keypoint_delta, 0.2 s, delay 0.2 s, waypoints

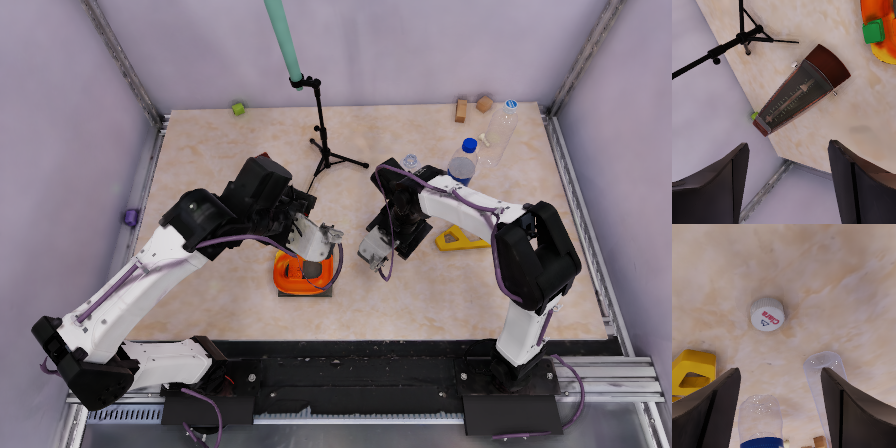R 124 888 491, -11 99 9, -76 -14 63, 58. L -125 682 427, 35 78 52, -36 62 -70, 58. Camera 966, -3 87 49, 100 3 0

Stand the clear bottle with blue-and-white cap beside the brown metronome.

R600472486380499506445425593 L500500499500499502500498502
